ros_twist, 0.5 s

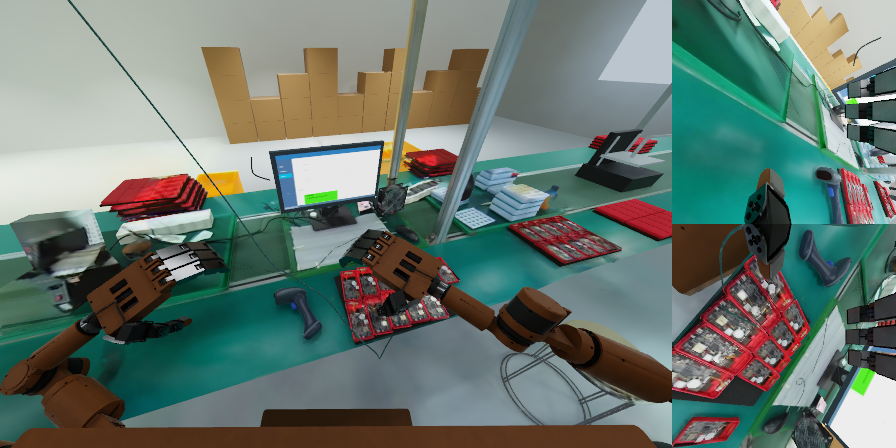R 454 -117 141, 9 -4 -99, -99 4 -10, 114, tips -129 -29 147, -226 -162 111, -203 -195 108, -176 -221 95. L 440 424 116, 33 -1 -94, 94 1 33, 121, tips -131 38 143, -217 178 106, -191 208 105, -161 233 94. Base. Camera 83 -2 672, 79 0 -61, 0 -100 0

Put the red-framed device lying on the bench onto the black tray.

right_twist: {linear: {x: 0.000, y: 0.000, z: 0.000}, angular: {x: 0.00, y: 0.00, z: 0.00}}
right_gripper: {position: 0.114}
right_thumb: {thumb_x: 0.000, thumb_y: 0.000, thumb_z: 0.000}
right_index: {index_x: 0.000, index_y: 0.000, index_z: 0.000}
right_middle: {middle_x: 0.000, middle_y: 0.000, middle_z: 0.000}
right_ring: {ring_x: 0.000, ring_y: 0.000, ring_z: 0.000}
left_twist: {linear: {x: 0.000, y: 0.000, z: 0.000}, angular: {x: 0.00, y: 0.00, z: 0.00}}
left_gripper: {position: 0.121}
left_thumb: {thumb_x: 0.000, thumb_y: 0.000, thumb_z: 0.000}
left_index: {index_x: 0.000, index_y: 0.000, index_z: 0.000}
left_middle: {middle_x: 0.000, middle_y: 0.000, middle_z: 0.000}
left_ring: {ring_x: 0.000, ring_y: 0.000, ring_z: 0.000}
cmd_vel: {linear: {x: 0.039, y: -0.022}, angular: {z: 0.097}}
